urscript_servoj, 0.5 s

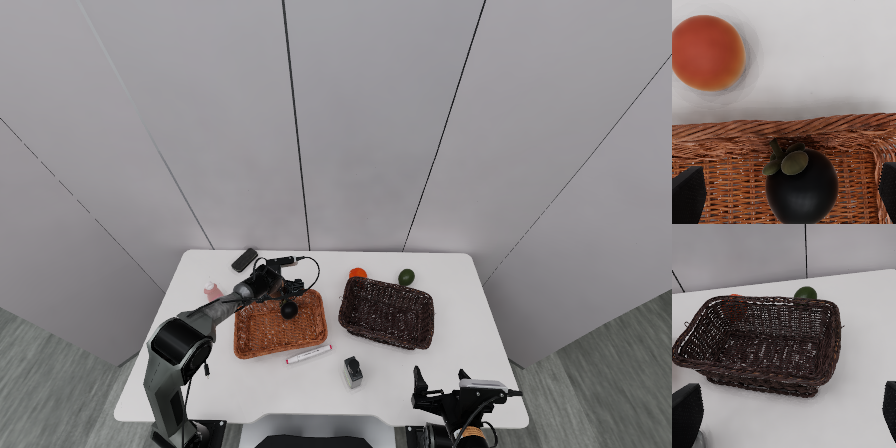R joints -7 -2 -28 7 59 -1, 116 -289 282, 89 3 -46, -2 -100 -10, 100. L joints -28 111 -77 10 45 -45, 394 131 122, 30 -1 -95, 17 -98 6, 99. Camera -64 -50 1000, 66 0 -75, 1 -100 1
servoj([-0.1279, -0.0263, -0.4861, 0.1297, 1.0358, -0.0095]) # right
rq_move(0) # right
servoj([-0.4911, 1.9449, -1.3392, 0.1683, 0.7785, -0.7792]) # left
rq_move(2) # left

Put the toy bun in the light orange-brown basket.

servoj([-0.3072, 2.1077, -1.6347, 0.0749, 1.0196, -0.5243]) # left
